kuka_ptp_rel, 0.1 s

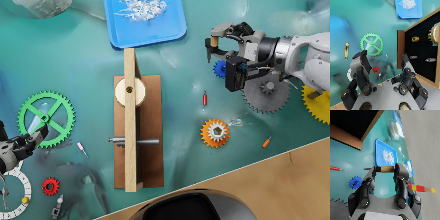R joints -36 -25 13 -91 -84 -8 -19, 486 -195 193, 56 73 -39, 68 -14 73, 50. L joints 24 -6 -6 -122 -6 16 -22, 402 263 231, 55 -35 -76, -26 -93 25, 85. Camera 233 5 946, 17 -5 -98, -30 -96 0

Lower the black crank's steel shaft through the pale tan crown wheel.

R: PTP_REL {A1 -0.06, A2 -0.11, A3 -0.04, A4 -2.10, A5 -2.70, A6 2.46, A7 0.07}
R: GRIP(9.9)
L: GRIP(85.8)
